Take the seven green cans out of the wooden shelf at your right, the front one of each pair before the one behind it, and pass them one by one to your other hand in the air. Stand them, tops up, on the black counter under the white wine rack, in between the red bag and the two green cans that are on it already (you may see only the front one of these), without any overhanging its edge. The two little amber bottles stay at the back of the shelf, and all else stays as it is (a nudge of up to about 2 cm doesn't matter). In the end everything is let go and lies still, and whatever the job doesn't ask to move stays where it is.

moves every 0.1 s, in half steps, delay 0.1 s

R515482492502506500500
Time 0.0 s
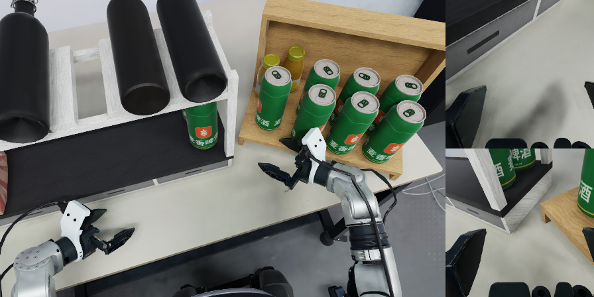C560 R527648331422528555561519577086e566637260 L444664297554554564582480447087e435637226

R531466485504510501500
R552454478508522503500
R563452475510530504500
R549464481510524504500
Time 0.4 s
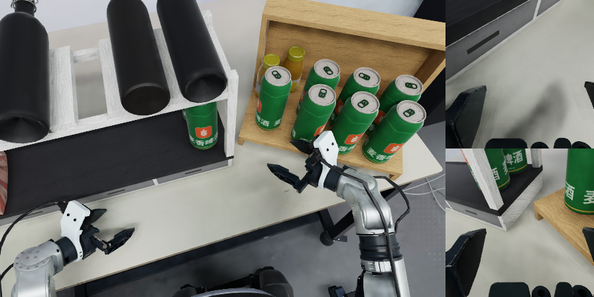C560 R533644327427527562568518571086e569638255 L444664297554554564582480447087e435637226

R553464484512526502500
R566468482512532502500
R555474482510528502500
R557472485510530500500
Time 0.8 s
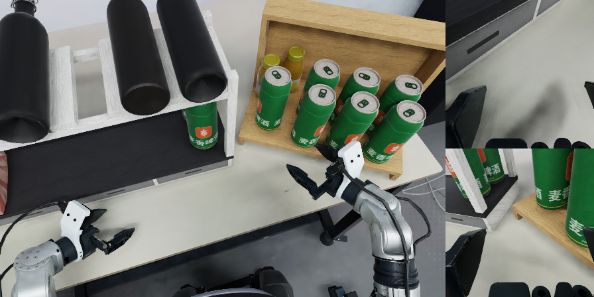C560 R544640324439523576579515559086e571640247 L444664297554554565582480447087e435637226

R565474484512534500500
R555480486508526499500
R558478489510528500500
R569478487511534498500
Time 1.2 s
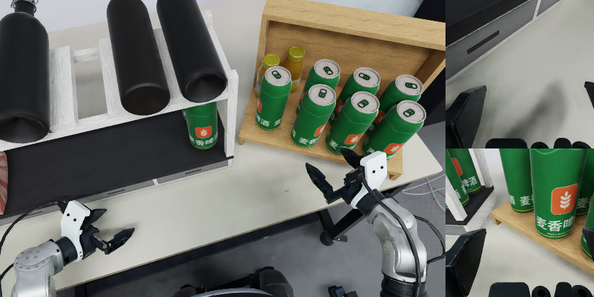C560 R553636322453518586588512545086e571641241 L444664297554554565582480447087e435637226

R557484487509528497500
R560480489509528497500
R570480491509534495500
R560486489507528497500
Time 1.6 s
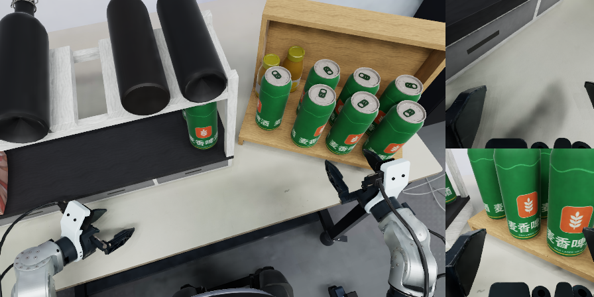C560 R564633320470514594595509529086e570642237 L444664297554554565582480447087e435637226

R562484490507530495500
R570484491507532493500
R562488492507530495500
R558490493505526493500
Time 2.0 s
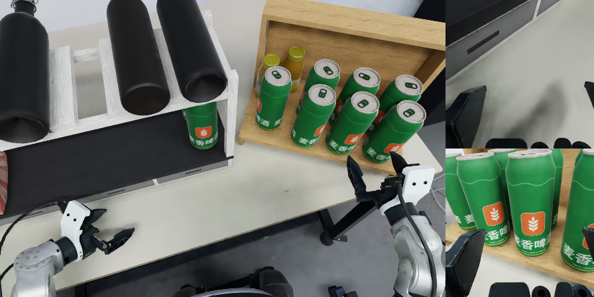C560 R574630319487510599599507512086e569643236 L444664297554554565582480447087e435637226

R552492492503524494500
R548492493503522494500
R541496494501520494500
R531500497501514496500
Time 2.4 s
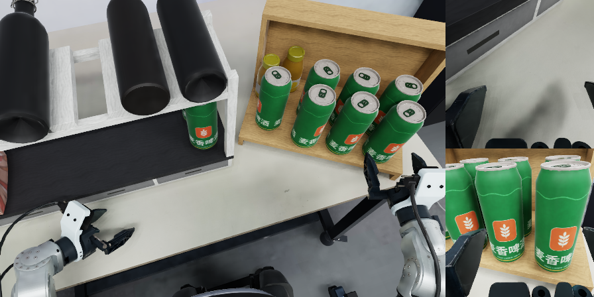C560 R582628318500506600600504500086e569643235 L444664297554554565582480447087e435637226

R527500496501512496500
R525500496501510496500
R523500496499512496500
R523500496498512498500
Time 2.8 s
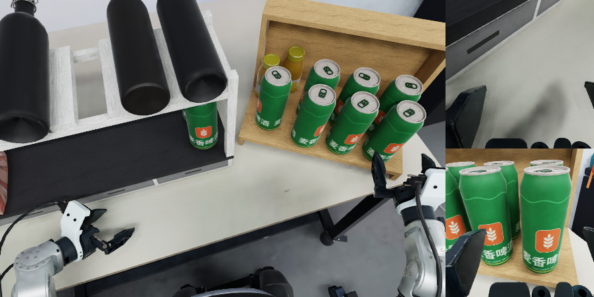C560 R586627318506505600600503494086e569643236 L444664297554554565582480447087e435637226

R523500496498510498500
R519500497501508496500
R512502498499506496500
R509502497
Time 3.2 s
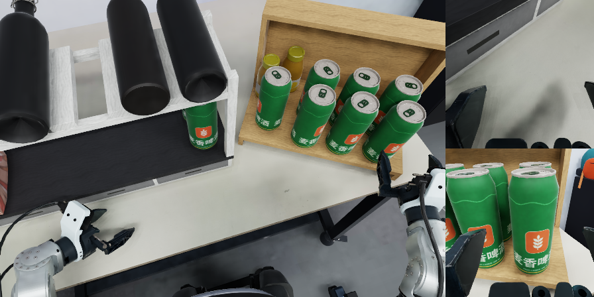C560 R589626318511504599599503489086e569643236 L444664297554554564582480447087e435637226

R504504499
R504504499
R504504499
R504504499
R504504499
R502504498
R502504498
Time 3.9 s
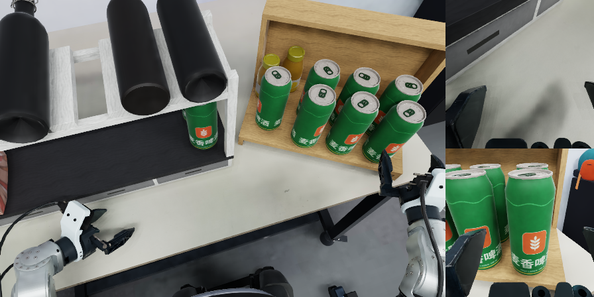C560 R589626318512504599599502488086e569643236 L444664297554554565582480447087e435637226

R502504498
R500504498
R500504498
hold
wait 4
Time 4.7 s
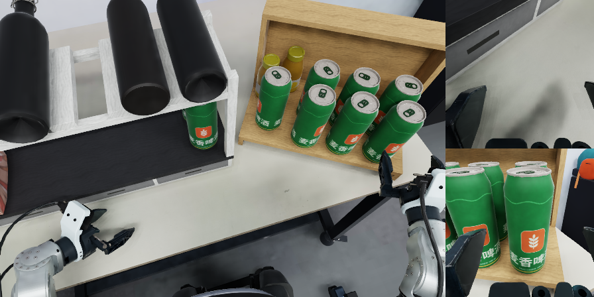C560 R590627318512505599599501488086e569643236 L444664297554554565582480447087e435637226

hold
R503498521500498500500
R508494540500496500500
R513496561
R511500569500496502500
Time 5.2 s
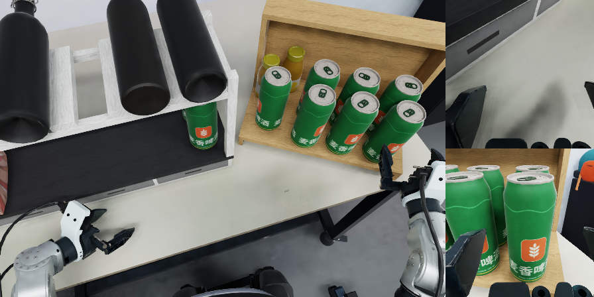C560 R590625322511504599599501489086e570642240 L444664297554554565582480447087e435637226

R509504568
R510508564
R508508554498498500500
R505504547
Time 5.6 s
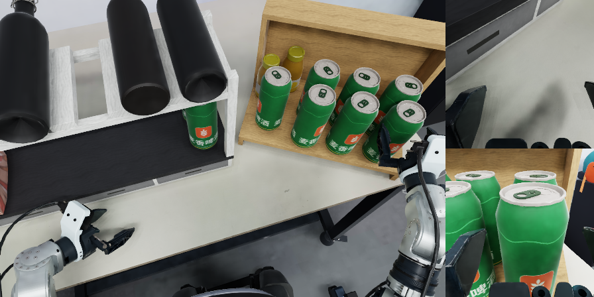C560 R592625334510505599600501490086e571639249 L444664297554554564582480447087e435637226

R503502535
R502500527
R500498514500498500465
R499496508502498500465
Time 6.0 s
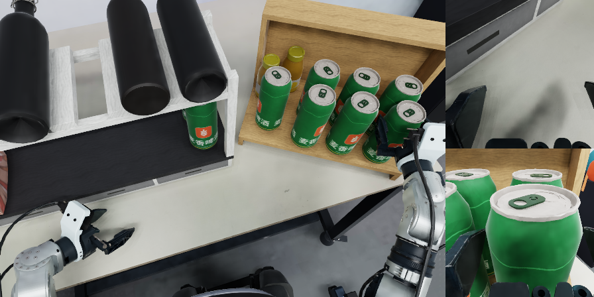C560 R593626339510506599600501490080e571637254 L444664297554554564582480447087e435637226

R497494506502498500479
R501494504502500500487
R501494504502500500487
R502494502502500500487
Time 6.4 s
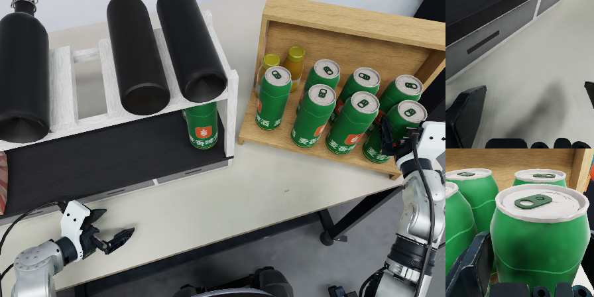C560 R592626340508506599600501492066e571636255 L444664297554554564582480447087e435637226

R501464504509500497490
R501434506515500494490
R501428506517500495490
R490416488517496495490
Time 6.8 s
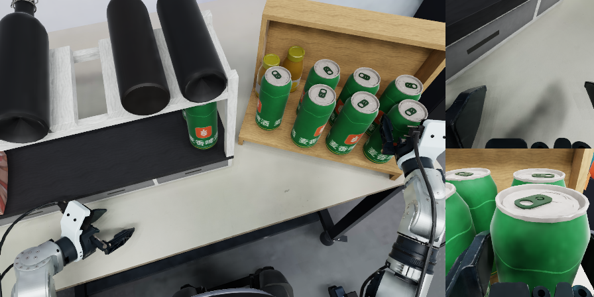C560 R593626340509507599600501491066e572636255 L444664297554554564582480447087e435637226

R480410471517492495490
R461426453514478498490
R444444447512468498490
R450454458512470500490
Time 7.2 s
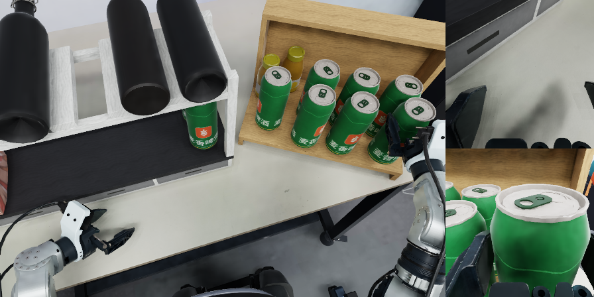C560 R590620334503506600600499497066e574635252 L444664297554554564582480447086e435637226

R441454464514470498490 L498486498
R433458463514466500490 L497472495
R439464466512468500490 L497470495
R434466469512468502490 L503458494505502497500
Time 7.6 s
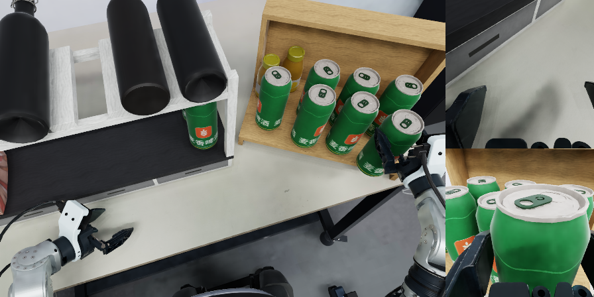C560 R580619327485507599599500515066e575636246 L444661296554554564582480447086e434636225

R428466470512468502490 L509446491507502497500
R423470472510468502490 L509444491509502497500
R421472475510470502490 L519450495513504496500
R419474477510470502490 L527456498515506494500
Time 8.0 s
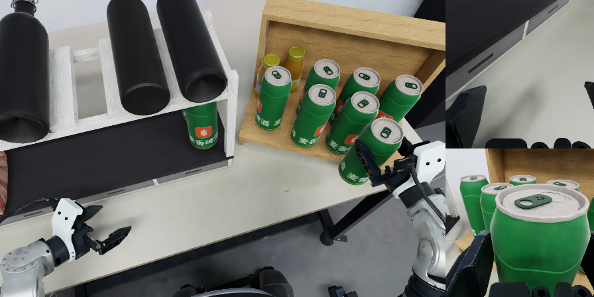C560 R569618322469507595595501531066e575637243 L446653295556551565581481445086e433635224

R410478478510468502490 L535456499517506493500
R408478479508470501490 L536462500519506493500
R408480481508472503490 L538468500519506493500
R407478483508472503490 L538470500519506493500
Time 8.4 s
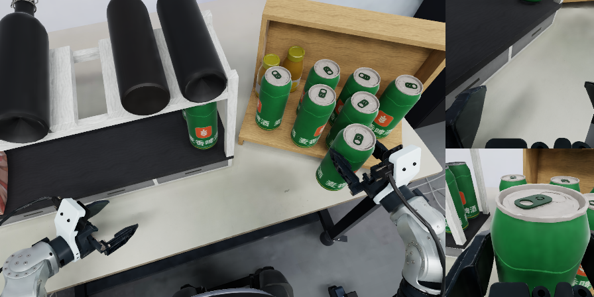C560 R555618319454507588589501546066e574638243 L452647295561541568578483440086e435636223

R437478490510482504490 L524478502513504496500
R437478490510482504490 L524480502513504496500
R431478491508482503490 L530480501515504496500
R411476488508476503490 L540474500519506493500
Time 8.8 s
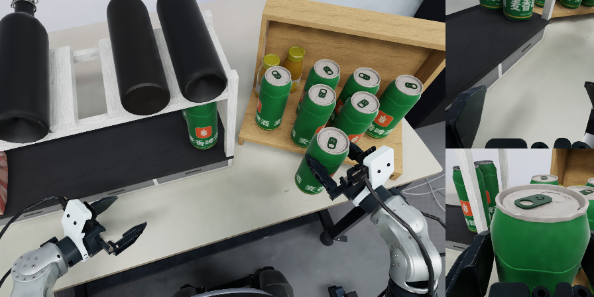C560 R543618317445507583583501555066e572639245 L457643295564533569576486437086e437638222

R437478490508482503490 L526482500513504496500
R439482490507484505490 L526482500513504496500
R431480491507484505490 L532480501515504494500
R411476488509478506490 L542476501519506493500
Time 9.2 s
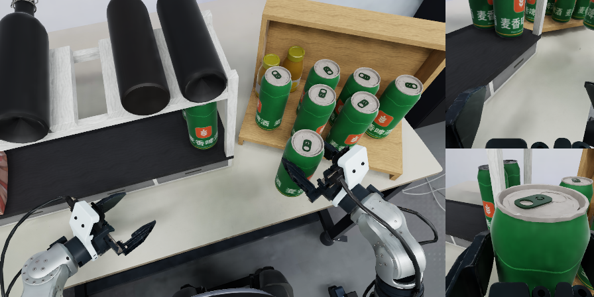C560 R534618316438508578578501562066e570640248 L461640296566527571575490434086e439640222

R435478490507484505490 L531486499513506496500
R438480492505486505490 L529486498511506496500
R429478491507484505490 L533484499513504496500
R409476488507478505490 L541480498517504495500
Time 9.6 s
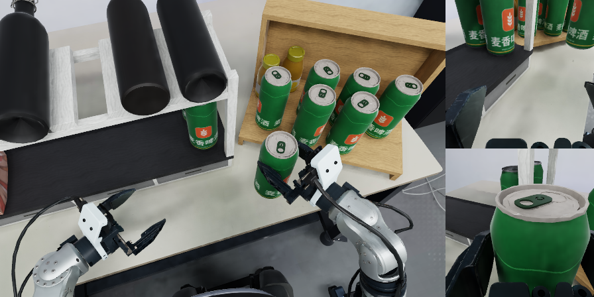C560 R521618314431508572572501569066e566641253 L467636296569516571572493431086e442643222

R437480490507484505490e486496526 L531486499511504496500
R440480493507486505490e486494526 L524490500509504497500
R431478491507484507490 L522492501509504497500
R409472488507480509490 L526488500511504498500
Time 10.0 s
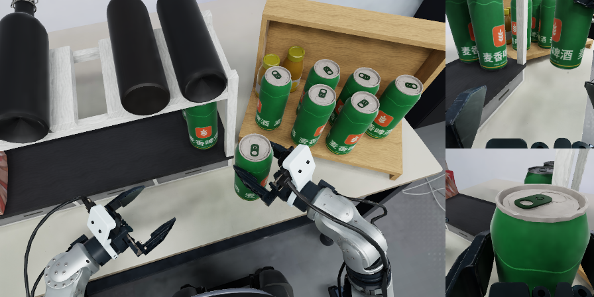C560 R509618313425508566566500575066e563641258 L472633296571509570571496429086e445645222

R438474492507486507490 L520492501508502499500
R446478496505490507490 L512496500
R449480500505492505490 L506500499
R440474495507488507490 L504502499
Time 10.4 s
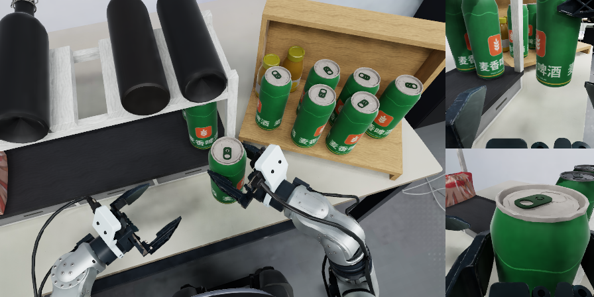C560 R498618311420508559559501581066e558641262 L475632296571505570570498429086e446646223

R450476496507490507490 L504502499
R465476501507494507490 L504504499
R470470499507494509490 L504504499
R472468500507494509490 L504504499
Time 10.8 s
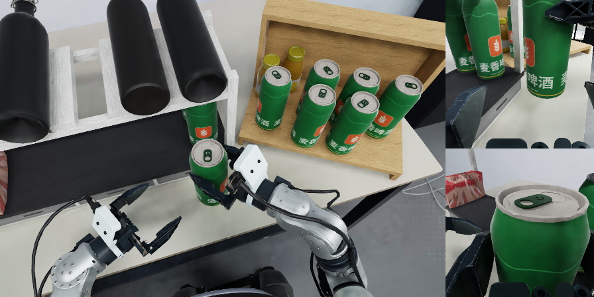C560 R491618310417509555555501583066e553641265 L474632296571505570570499429086e446646223

R472468498509494509490 L504504499
R476472498509496507490 L504504499
R476470498509496509490 L504504499
R474466498509494509490 L504502499
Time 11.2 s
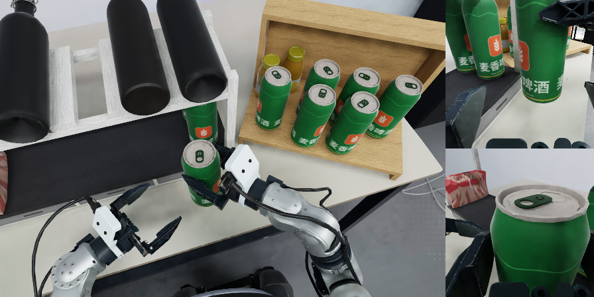C560 R487619309416509553553501585066e551640266 L475632296571505570570499429086e446646223

R476466498509494509490
R482466499507496509490
R488468500506498511490
R492468501507498509490
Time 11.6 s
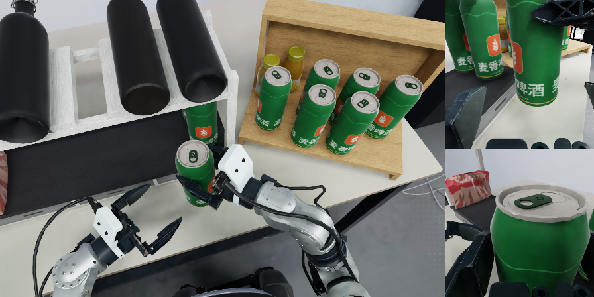C560 R485618309415509552552501586066e550640267 L475632296571505570570499429086e446646222

R492470499507498509490
R492468499509498509490
R492468499509498509490
R492468499509498509490
R492468499508498511490
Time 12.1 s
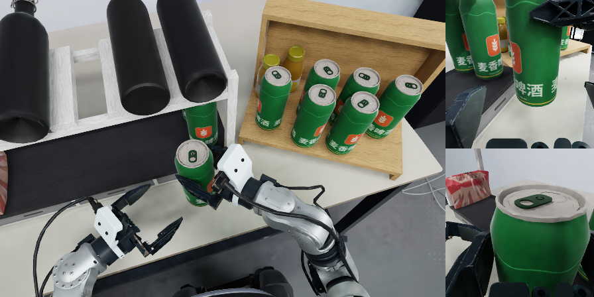C560 R485618309415510552552501585066e550640267 L475632296572505570570499428086e446646222

R492468499506498511490
R492468499506498511490 L517508509498500498500
R492468499507496509490 L534514517497500493500
R492468499507498509490 L550514532497500493500
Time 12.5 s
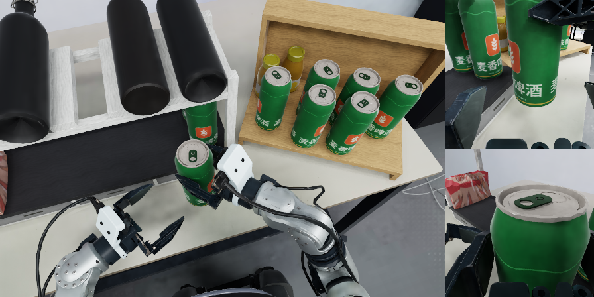C560 R485618309415509552552501585066e550640267 L477633296571504570570497429086e447646223

R492468499507496509490 L554512543
R492468499509498509490 L554510545
R492466497508496511490 L550510544
R492464497508498511490 L541508537
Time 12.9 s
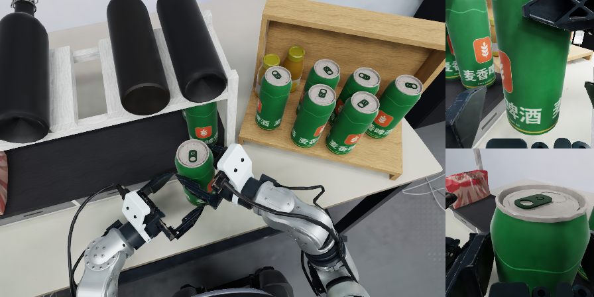C560 R485619310415510552553501585066e550640267 L486634303571503570570495429086e451648230

R492466499507498509490 L535506532
R492468499507498509490 L525506524
R492466497509496509490 L519502519
R492466497508496511490 L511500510500502500465
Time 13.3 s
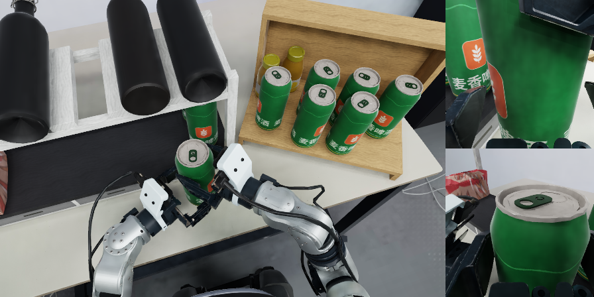C560 R485619310415510552553501585066e550640267 L491635309571504570570495429086e454649235

R490464496508496511490 L507498505500502500465
R492466497506496511490 L504498503500502500479
R492468497506496511490 L504496501502502500487
R492468497506496511490 L504496501502502500487
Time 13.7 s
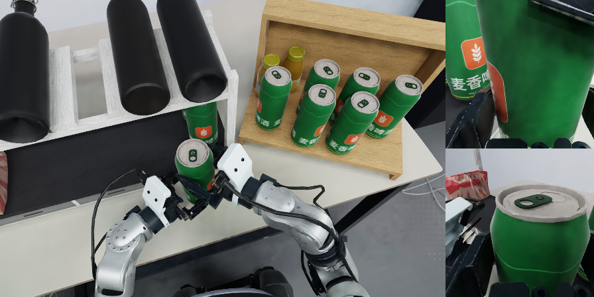C560 R485618310415509552553501585066e550640267 L492635310571505570570494429066e454648236

R492466497508498511490 L504496501502502500487
R494482499503498507521 L508480501508502499490
R494496499499498504521 L510462504514502498490
R518502489498498502514 L498460510515500496490
R543506483 L487456516517500497490
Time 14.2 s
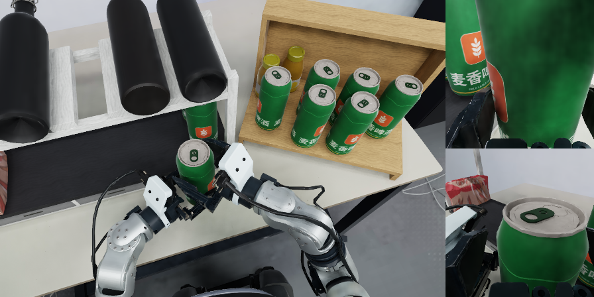C560 R486618310415508553553501585084e551640266 L492636310571507570571494429066e454648236

R565496484500502502500 L474462524515494496490
R570490491501504504500 L467466527512490498490
R571490499501506504500 L467466527512488498490
R574490508503508507500 L465464531512484498490
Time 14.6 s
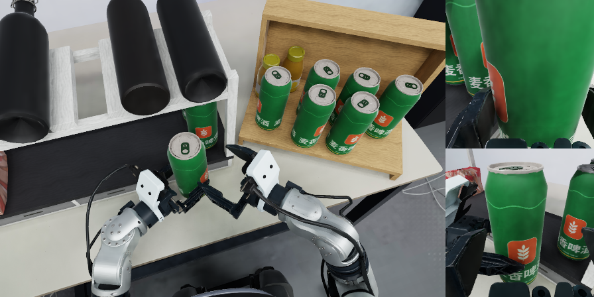C560 R498620308418510556557502582084e559641261 L487635313567506574574495433066e454648238

R575488514505508507500 L462464535512480498490
R576488518505510507500 L460464536514478500490
R556488519503510507500 L471468528512486500490
R557492521503512505500 L473466528512486500490
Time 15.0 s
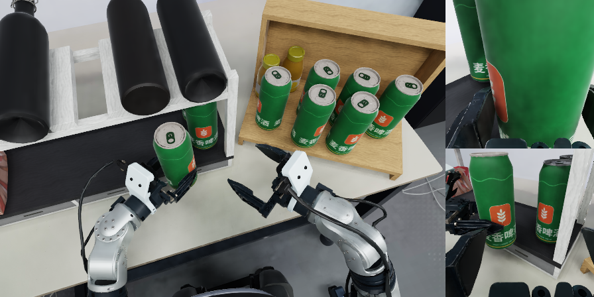C560 R511621310421509561561502579084e566640254 L480635319558506581581496442066e454647240

R567496523501512504500 L471462530514482500490
R582498529502516502500 L462462535514478500490
R563494524503512505500 L471464528514484500490
R563496522503514505500 L471462528514484500490
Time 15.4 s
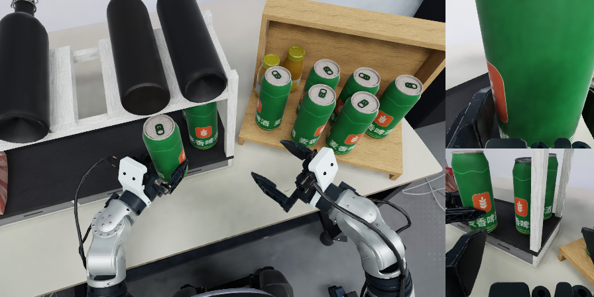C560 R522621313426509566567502574084e570639249 L475635323549507587587496452066e454647241

R572498521503516505500 L469458532514482500490
R585498524504518503500 L464456535514478502490
R566496520504514503500 L473458528514484502490
R566496518504514503500 L473460528514484502490
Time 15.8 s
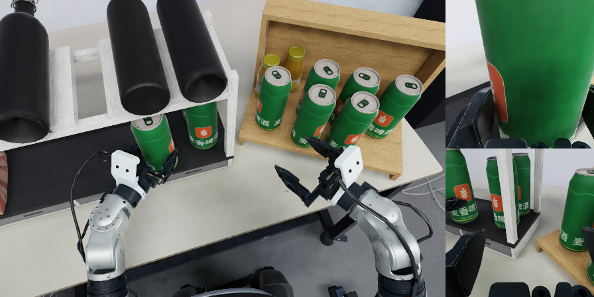C560 R534622317432508573573502568084e573639245 L469634328538507592593497462066e455646244

R574498518504516503500 L471460532514482500490
R588500520504520503500 L462456537514478502490
R568498517504516503500 L471456528516484502490
R569498515504516503500 L473456530516484502490
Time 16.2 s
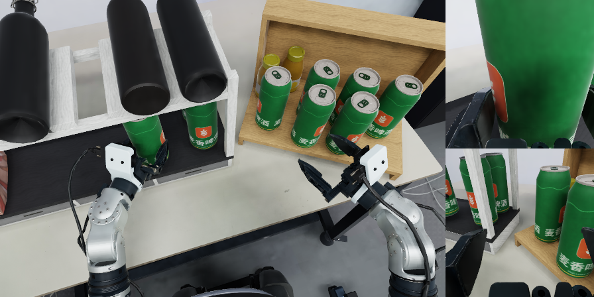C560 R544623319438507578578502563084e574638243 L464634332529507596596497472066e455645246

R577498514504518503500 L472454538516482502490
R589500516504520501500 L465450545516480502490
R569498513502516500500 L472452536516484502490
R567500511502516500500 L482456538514488502490
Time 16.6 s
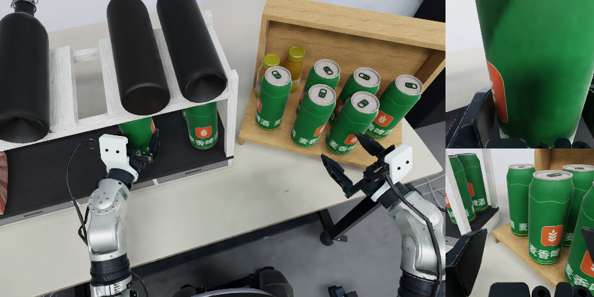C560 R556624321445506584584502555084e575637242 L458633337517507598598498483066e456643250

R565500510502516502500 L489454543516492502490
R567500511504516503500 L491452545515492504490
R558498507504512503500 L490452537515494504490
R542494505504508501500 L496454528515496504490
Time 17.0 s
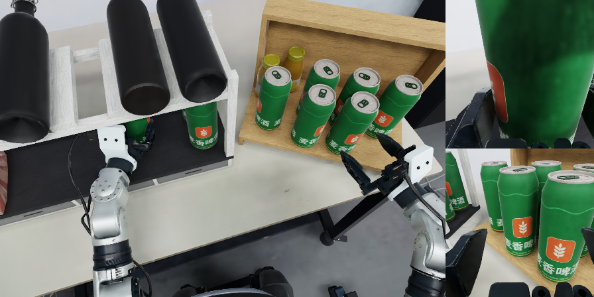C560 R568626323454506588589502546084e576636242 L454634344509508599600498491066e457640255

R534492505504508501500 L500450524516498502490
R530492505504508501500 L502448525518500503490
R528492504504506501500 L504446523518500503490
R524492504504506501500 L507446521518502503490
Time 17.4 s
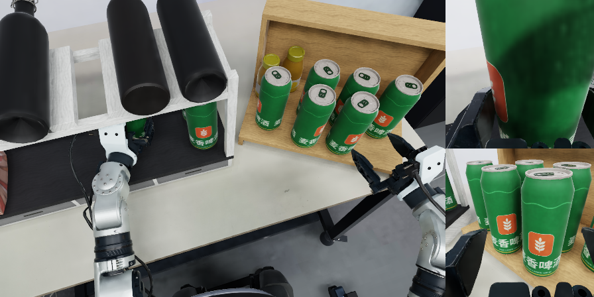C560 R573626324458506590591502542084e577635242 L453635347507509599600498493066e457638257

R524492504504504503500 L507444521517502505490
R522492503504504503500 L507442521517502505490
R522494503504506501500 L507442521517502505490
R518492503 L505444517518502503490
